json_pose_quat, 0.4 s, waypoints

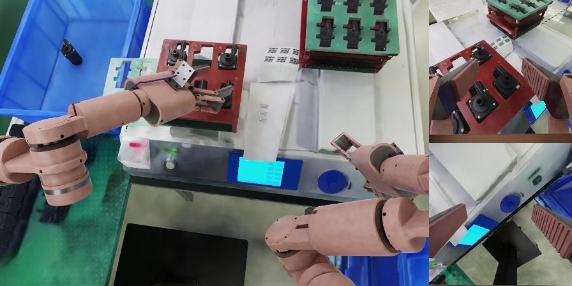R 390 -454 255, 29 -1 -96, -67 -72 -19, 81. L 509 -163 349, 62 -50 -60, -63 -78 -1, 60. Camera 202 -239 875, 31 11 -94, 14 -99 -7
{"right": {"position": [0.390, -0.454, 0.255], "rotation": [0.050, -0.916, 0.374, -0.138], "gripper": 0.081}, "left": {"position": [0.509, -0.163, 0.349], "rotation": [0.146, 0.843, -0.301, 0.420], "gripper": 0.060}}

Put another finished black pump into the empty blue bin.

{"left": {"position": [0.581, -0.153, 0.342], "rotation": [0.178, 0.814, -0.335, 0.440], "gripper": 0.061}}
